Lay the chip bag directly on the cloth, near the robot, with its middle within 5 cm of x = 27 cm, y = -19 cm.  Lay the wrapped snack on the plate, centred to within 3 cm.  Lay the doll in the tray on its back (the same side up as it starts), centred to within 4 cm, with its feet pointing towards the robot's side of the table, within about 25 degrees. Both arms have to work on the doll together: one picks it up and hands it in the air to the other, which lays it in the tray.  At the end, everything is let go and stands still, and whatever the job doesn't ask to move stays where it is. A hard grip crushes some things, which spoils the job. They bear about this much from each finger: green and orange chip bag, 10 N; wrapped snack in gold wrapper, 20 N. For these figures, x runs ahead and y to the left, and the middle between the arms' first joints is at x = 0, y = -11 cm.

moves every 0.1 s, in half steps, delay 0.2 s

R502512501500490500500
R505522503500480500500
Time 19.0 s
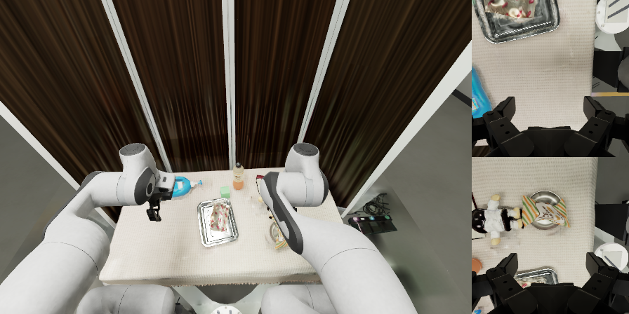C546 R550690362500600503503503400085e552608241 L427693360501600499501499400085e427607243

R510538506500472500500
R510546508499466498500
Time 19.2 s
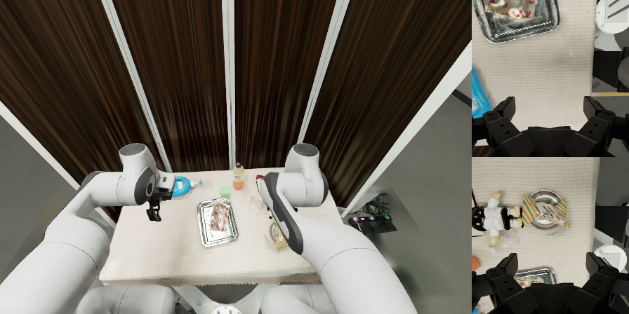C546 R550692362499600503510503401085e552608241 L427693360501600499501499400085e427607243

R510548508499466498500
R510546508500466500500
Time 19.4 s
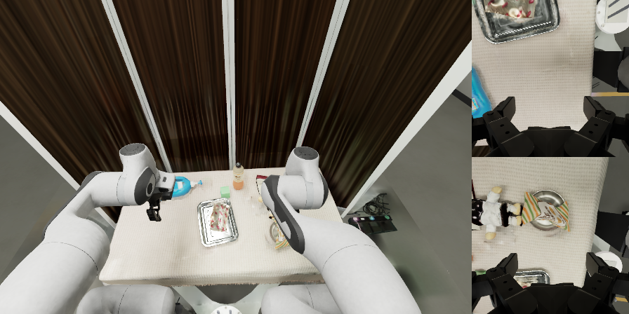C546 R551695362499600503520503402085e553607243 L427693360501600499501499400085e427607243

R512544507500464500500
R512546507500464500500
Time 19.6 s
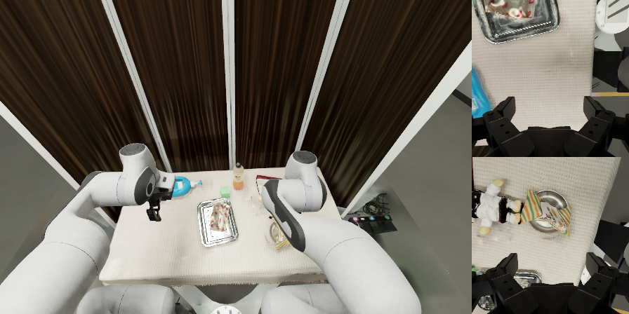C546 R552701363500600503536503407085e555606246 L427693360501600499501499400085e427607243

R510548508500466500500
R510546508500466500500
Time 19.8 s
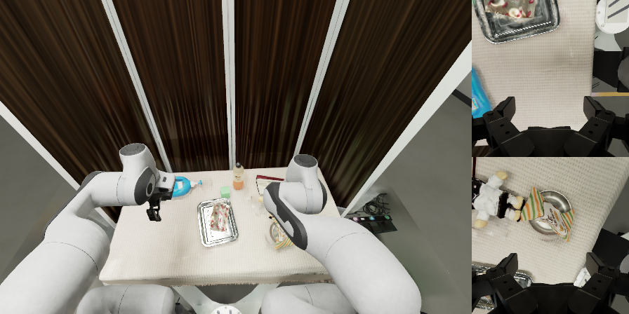C546 R553705363499600503546503411085e556605247 L427693360501600499501499400085e427607243

R512546507501464498500
R510546508501464498500
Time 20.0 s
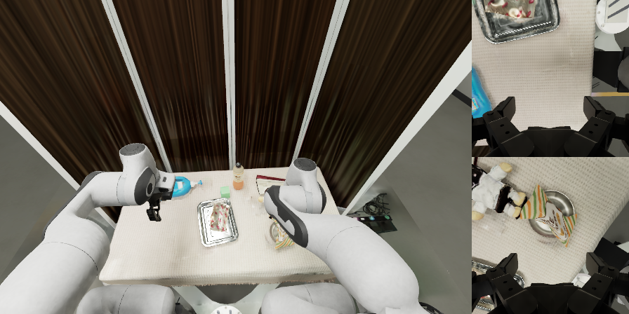C546 R554711364499600502560502420085e558604251 L427693360501600499501499400085e427607243

R510548508500464500500
R512546507500464500500
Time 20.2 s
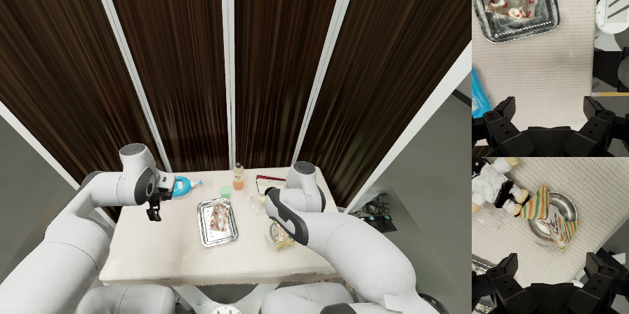C546 R555715364500600503568502427085e558603254 L427693360501600499501499400085e427607243

R512544507500466500500
R510546506499466498500
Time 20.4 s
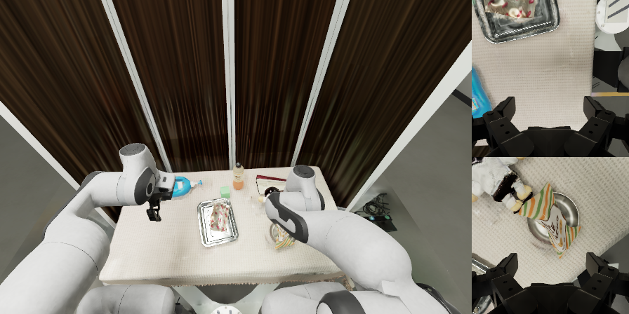C546 R556719365499600502578502437085e559602258 L427693360501600499501499400085e427607243

R510546508499464498500
R511544509500466500500
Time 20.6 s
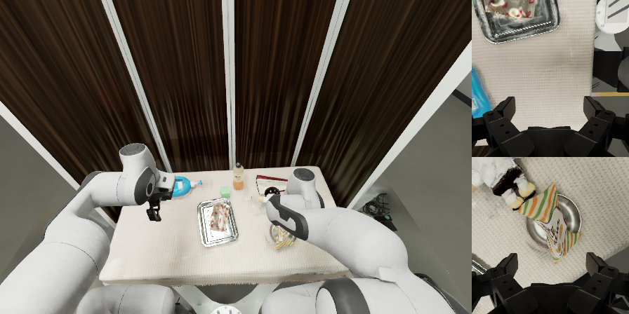C546 R557725365500600502587501451085e560601263 L427693360501600499501499400085e427607243

R507528504500482500500
R507522504500486500500
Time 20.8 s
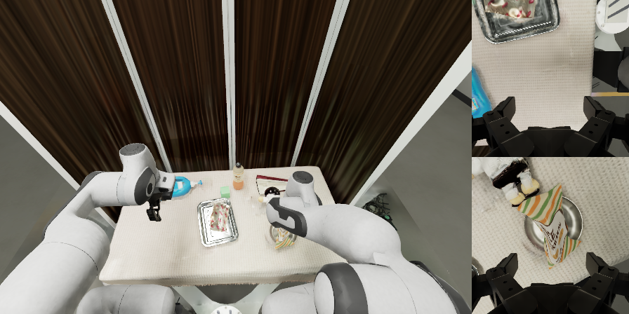C546 R558729366500600502592501460085e560600267 L427693360501600499501499400085e427607243

R503520503502480499500
R507526504500482500500
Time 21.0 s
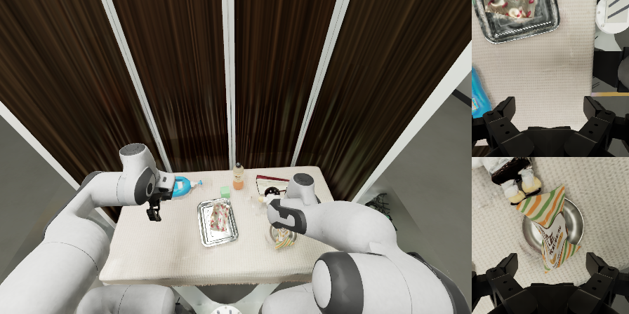C546 R559731366500600502594501466085e560600270 L427693360501600499501499400085e427607243

R507522502500486500500
R503512503500492500500
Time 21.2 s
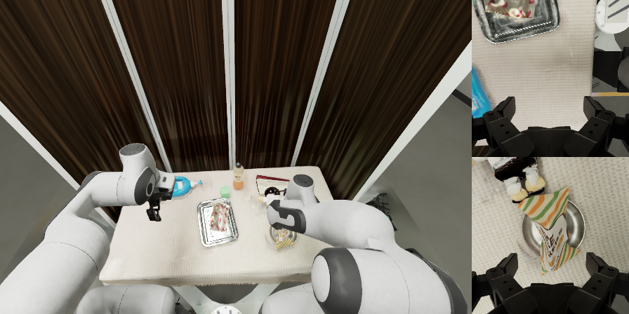C546 R559734366499600502596501473085e560600272 L427693360501600499501499400085e427607243

R503510503500492500500
R503512503500490500500
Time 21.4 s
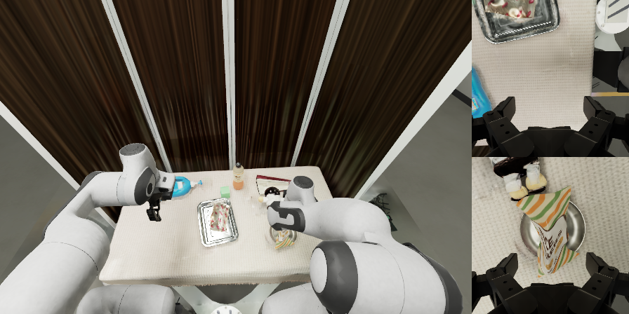C546 R560736367499600502597501477085e560600274 L427693360501600499501499400085e427607243

R505516503500490500500
R503516503500490500500
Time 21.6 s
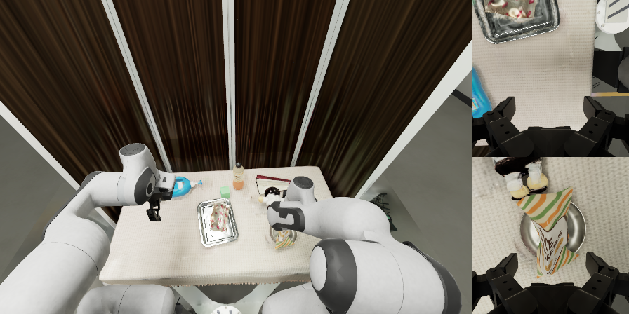C546 R560737367499600502598501481085e560600276 L427693360501600499501499400085e427607243

R501510502500494500500
R501504502
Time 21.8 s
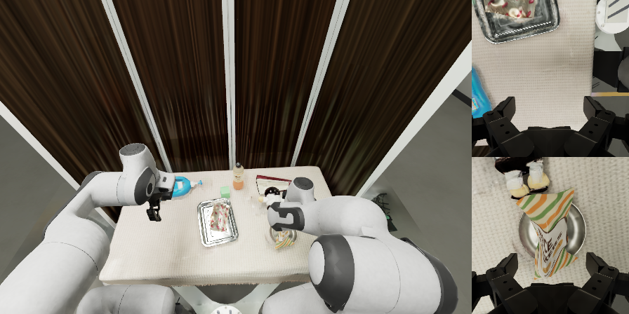C546 R561738367499600502599501485085e560600277 L427693360501600499501499400085e427607243

hold
hold
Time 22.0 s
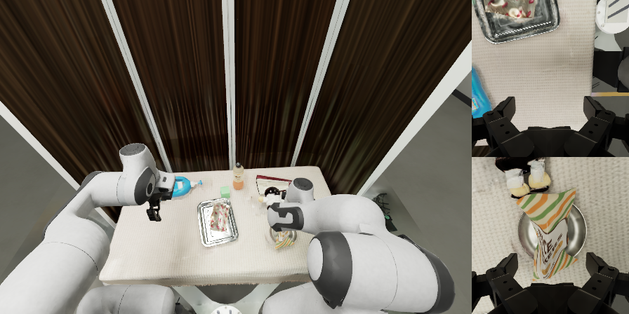C546 R560739367500600502599501486085e560600278 L427693360501600499501499400085e427607243

R503526503502500499481
R503552503502500499481
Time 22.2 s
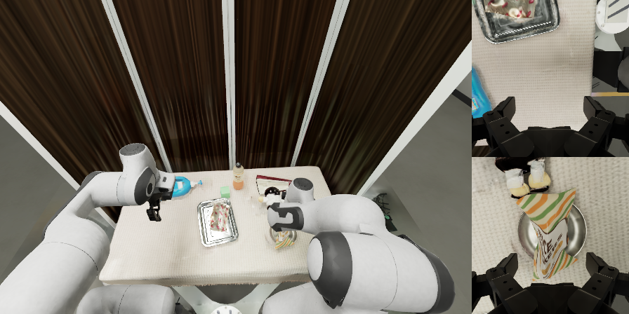C546 R561739367500600502599501486085e560600278 L427693360501600499501499400085e427607243

R503572503501500498485
R502566506501500498494
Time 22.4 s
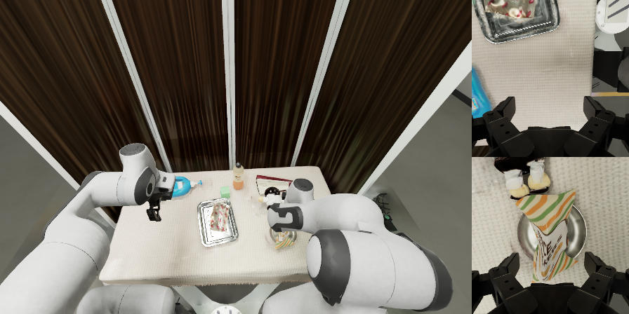C546 R561741367500600503599501486076e559600282 L427693360501600499501499400085e427607243

R502546506
R501536504
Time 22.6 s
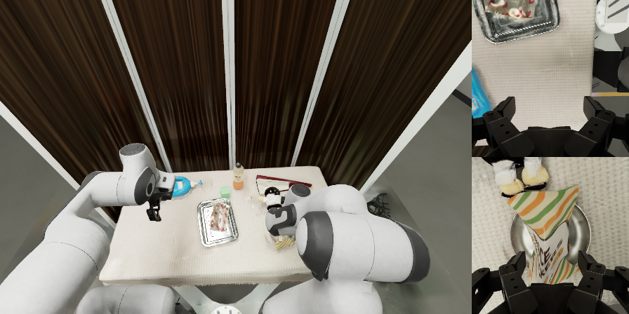C546 R561751367501600503599500486066e556601293 L427693360501600499501499400085e427607243

R499518504
R499506502
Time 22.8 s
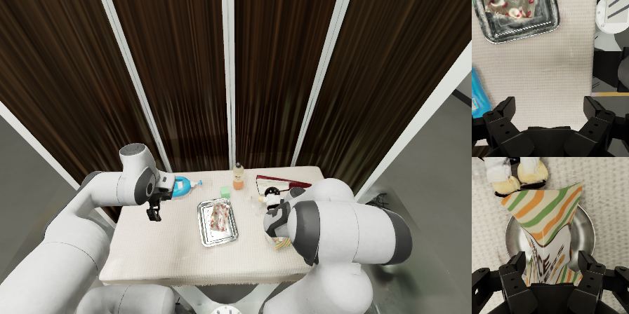C546 R561754367501600503599500486066e554602298 L427693360501600499501499400085e427607243

R501498502500500500483
R500498500500500500483
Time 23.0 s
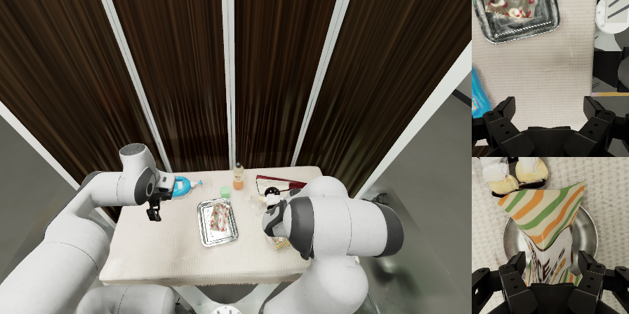C546 R561755368501600503599500486066e553602300 L427693360501600499501499400085e427607243

R502498499500500500487
hold
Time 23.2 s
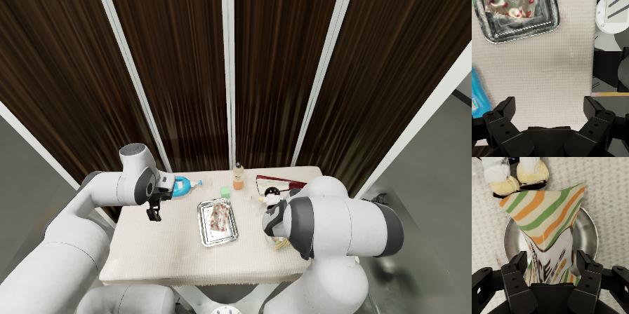C546 R561755368501600503599500486057e553602299 L427693360501600499501499400085e427607243

hold
hold
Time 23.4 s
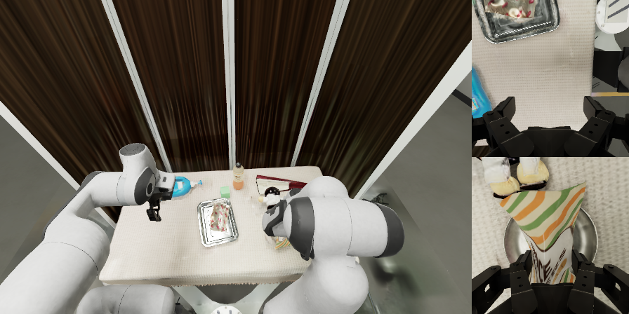C546 R561755368501600503599500486049e553602299 L427693360501600499501499400085e427607243

R498478499
R498456499
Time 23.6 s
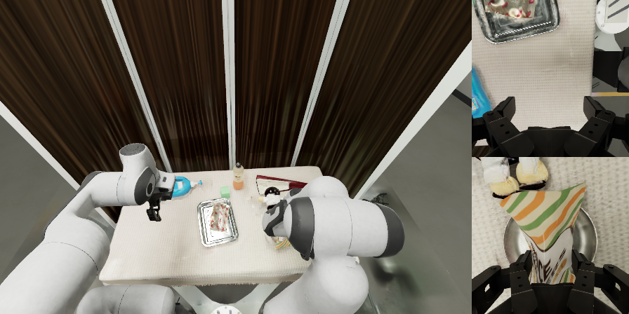C546 R561755368501600503599500486049e553602299 L427693360501600499501499400085e427607243

R486444494
R473450487
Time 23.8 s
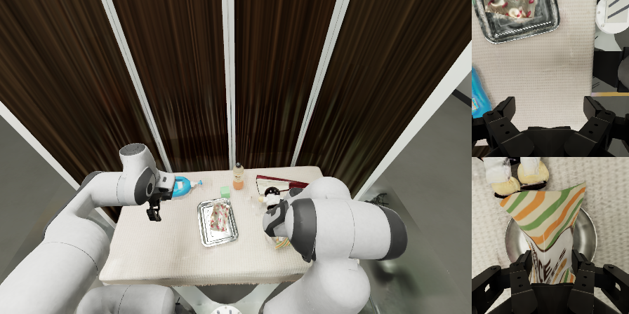C546 R561753368501600503599500486049e555601296 L427693360501600499501499400085e427607243

R476478490
R491494498
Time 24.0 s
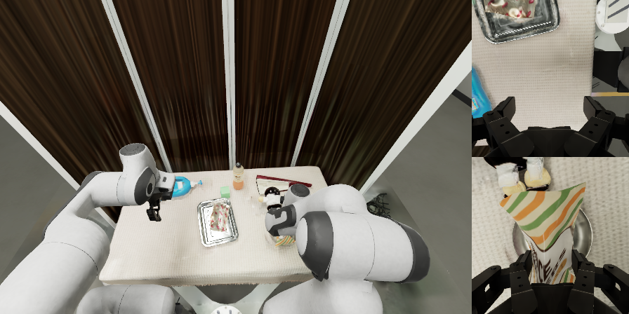C546 R559746367501600503599500486049e558600288 L427693360501600499501499400085e427607243

R507504502
R503502503
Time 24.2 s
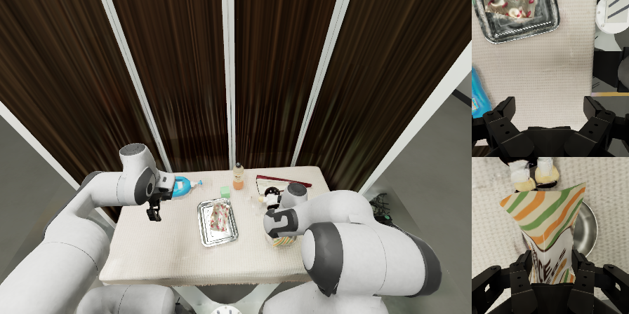C546 R557744366501600503599500486049e558600283 L427693360501600499501499400085e427607243

R499502504
hold
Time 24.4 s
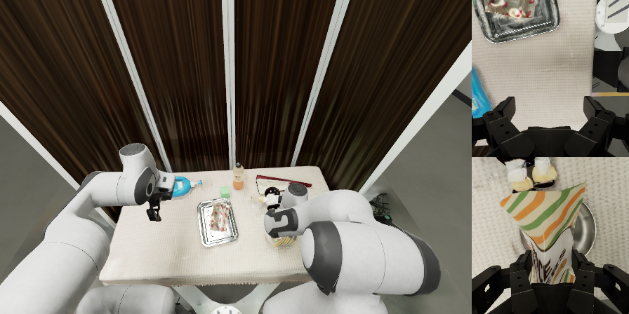C546 R558744366501600503599500486049e558600284 L427693360501600499501499400085e427607243

hold
hold
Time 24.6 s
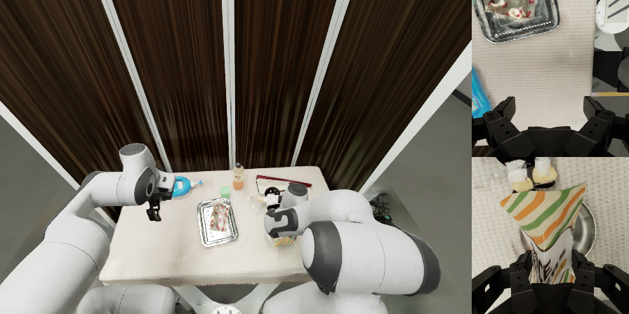C546 R558745366501600503599500486049e558600284 L427693360501600499501499400085e427607243

hold
hold
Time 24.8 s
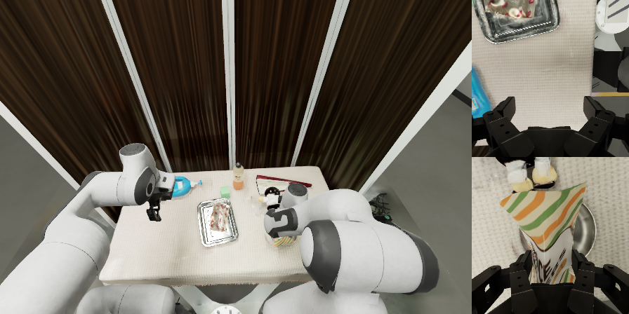C546 R558745366501600503599500486049e558600284 L427693360501600499501499400085e427607243

hold
R476500488500510500500
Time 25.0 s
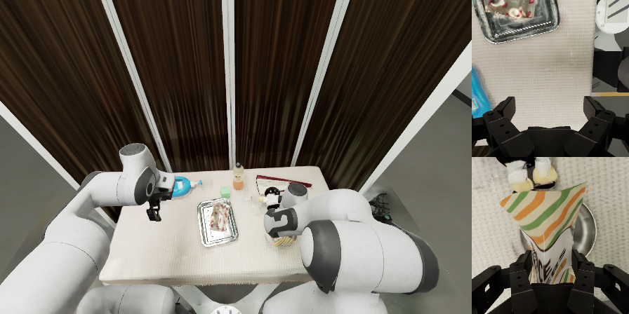C546 R557745366501600503599500486049e558600284 L427693360501600499501499400085e427607243

R452500476498520501500
R433498467498524501500
R435496466501526502500
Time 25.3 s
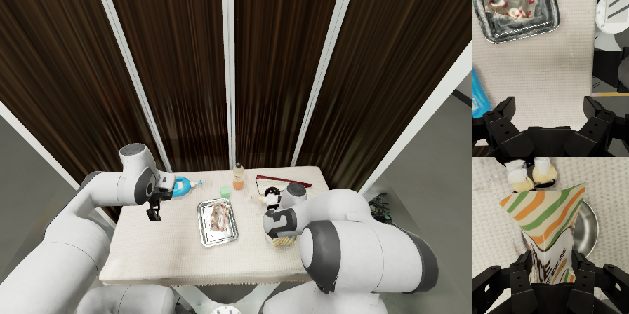C546 R555745365501600503598500480049e558600284 L427693360501600499501499400085e427607243

R442496470501524502500
R439498467498524501500
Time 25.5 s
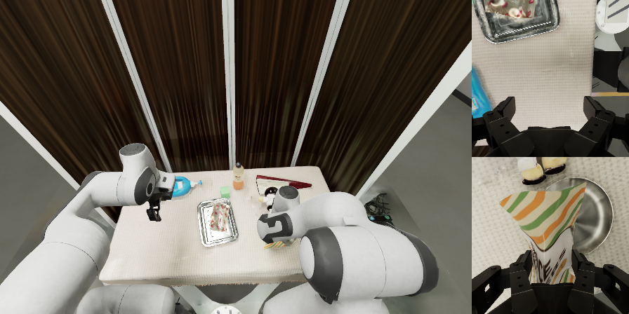C546 R547745362501600502596500471049e557599282 L427693360501600499501499400085e427607243

R438498470498526501500
R440498469500524500500
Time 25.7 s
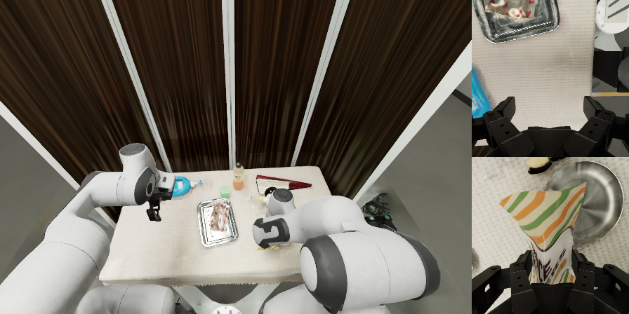C546 R540745358500600502592501460049e556599279 L427693360501600499501499400085e427607243

R441498468500524500500
R439498467500526500500
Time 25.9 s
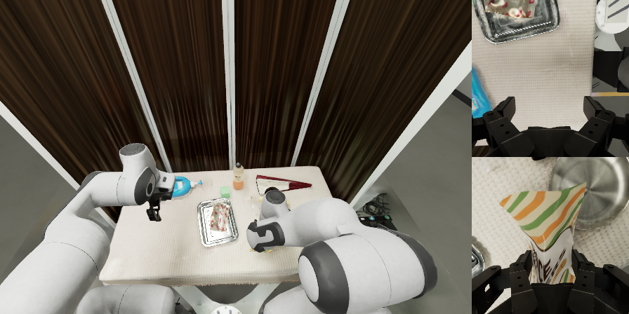C546 R533745355500600502588500452049e555599278 L427693360501600499501499400085e427607243

R440498469498524501500
R441502468498524501500
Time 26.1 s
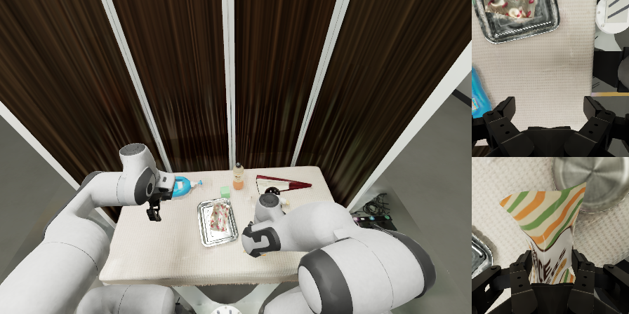C546 R528745353500600502584501445049e554599277 L427693360501600499501499400085e427607243

R441506468500528500500
R444508472500524500500
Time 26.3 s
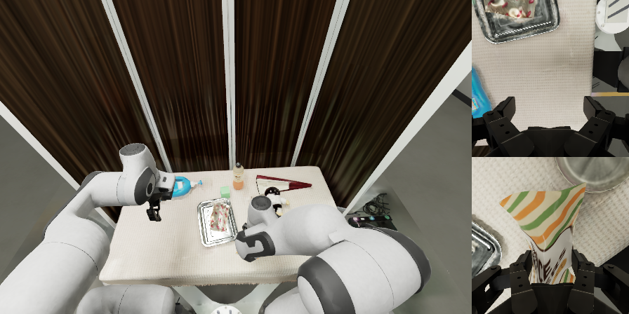C546 R522745349500600501578500438049e553599276 L427693360501600499501499400085e427607243

R459532478500516500500
R472554487500512500500
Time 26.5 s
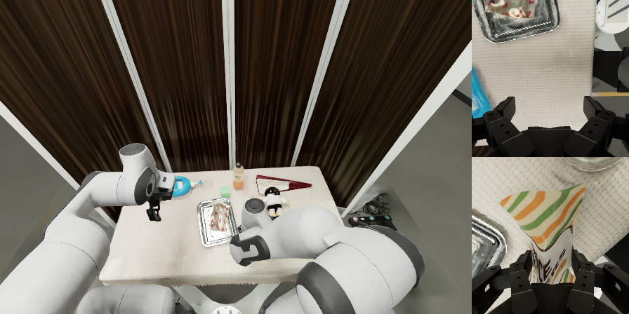C546 R515746346500600501572500430049e552599276 L427693360501600499501499400085e427607243

R484558494
R492544500
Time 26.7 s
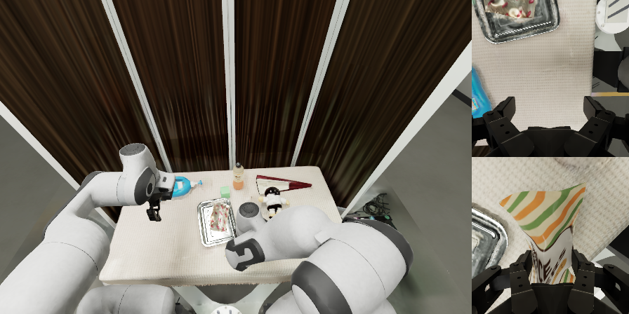C546 R511751344500600500567500426049e547600283 L427693360501600499501499400085e427607243

R501514504
R504502501
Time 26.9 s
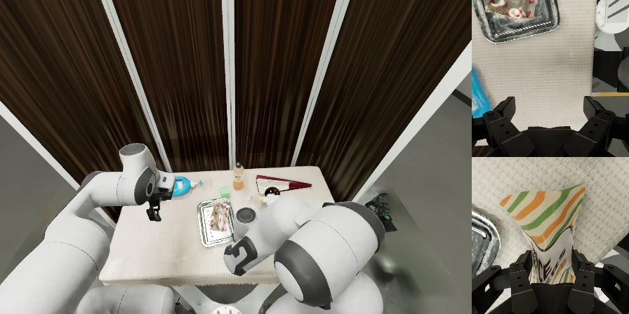C546 R510756343500600500567500426049e544600288 L427693360501600499501499400085e427607243

R502498499500500500519
R502498499500500500519
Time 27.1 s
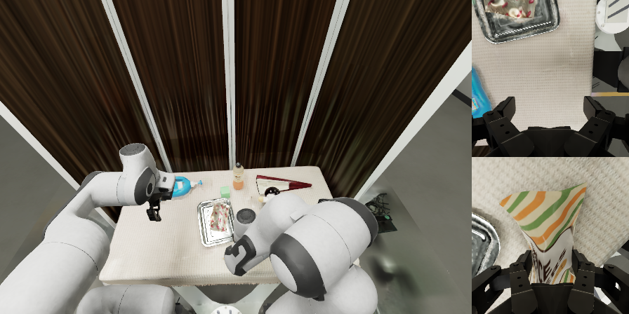C546 R510757344500600501567501426049e543601291 L427693360501600499501499400085e427607243

R502498499500500500516
R502498499500500500507
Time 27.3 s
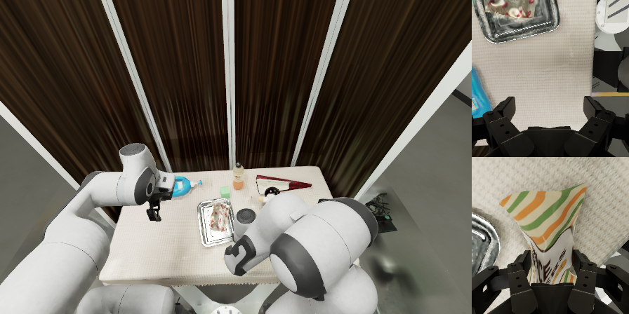C546 R510757344500600501567501426057e543601291 L427693360501600499501499400085e427607243

R502478499
R502458499
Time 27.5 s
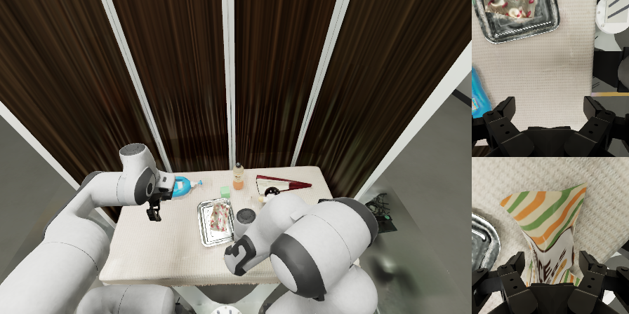C546 R510757344500600501567501426068e543601290 L427693360501600499501499400085e427607243

R501432502500500500517
R496424501498500501517
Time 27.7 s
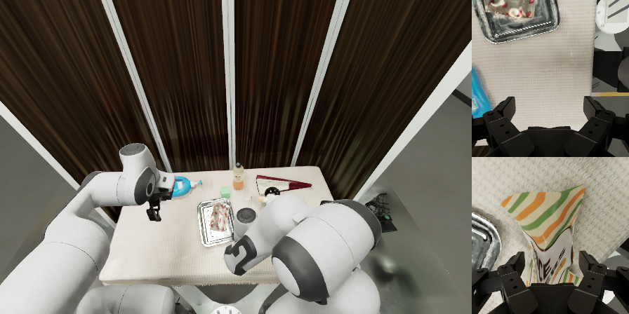C546 R510754344500600501567501426068e545600287 L427693360501600499501499400085e427607243

R490438509498500501513
R486456518
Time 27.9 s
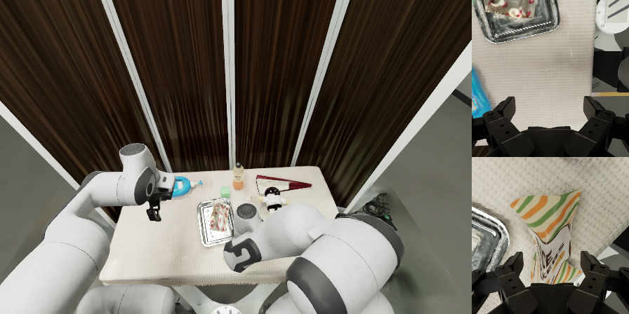C546 R510747344500600501567501426076e549599278 L427693360501600499501499400085e427607243

R491486513
R497498505
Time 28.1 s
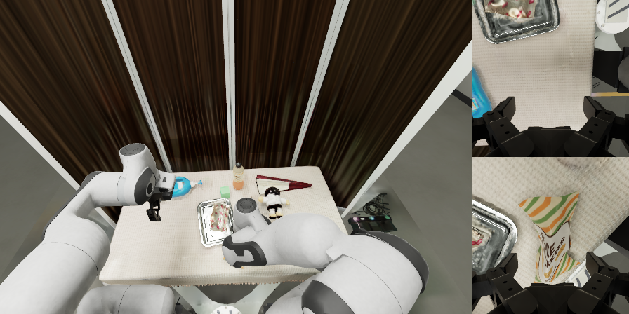C546 R508739346499600501567501426085e553599271 L427693360501600499501499400085e427607243

R502504499
hold
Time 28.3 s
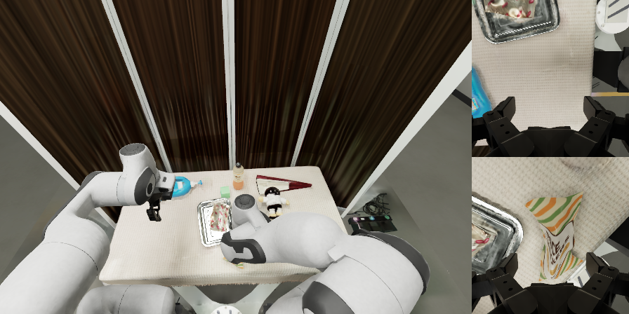C546 R508739347500600500567501426085e553599271 L427693360501600499501499400085e427607243

hold
hold
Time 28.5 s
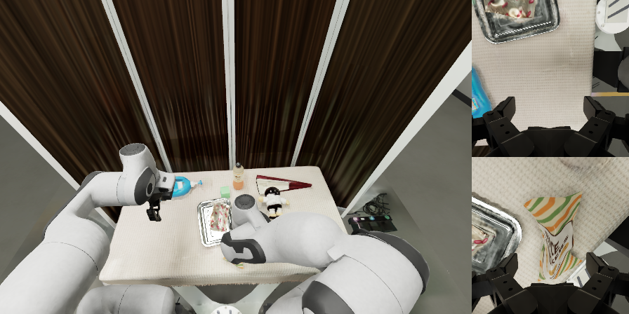C546 R508739347500600500567500426085e553599271 L427693360501600499501499400085e427607243

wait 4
R486502523499490498500
R471504545499480498500
R459508563497478497500
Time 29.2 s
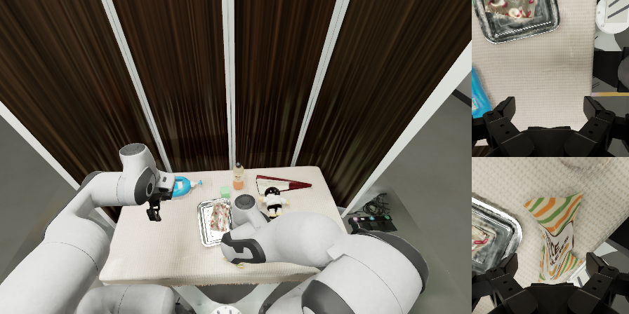C546 R508739347500600500568500427085e552599273 L427693360501600499501499400085e427607243

R463508560497476497500
R465506555499476496500
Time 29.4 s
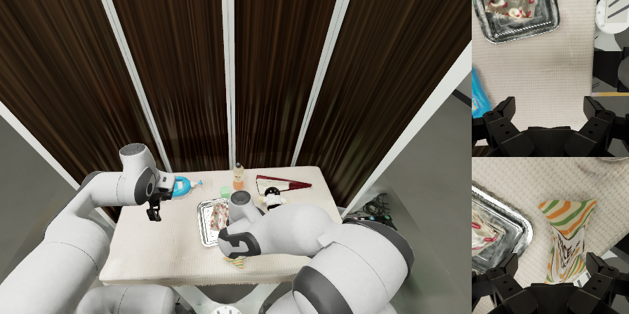C546 R504740353501600500574500433085e549599279 L427693360501600499501499400085e427607243

R465504555499478498500
R464506558497478497500
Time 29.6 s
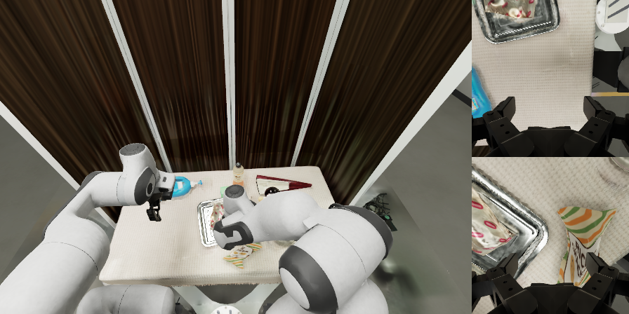C546 R499741361502600500581498442085e544600288 L427693360501600499501499400085e427607243

R464504558497478497500
R464504558497476497500
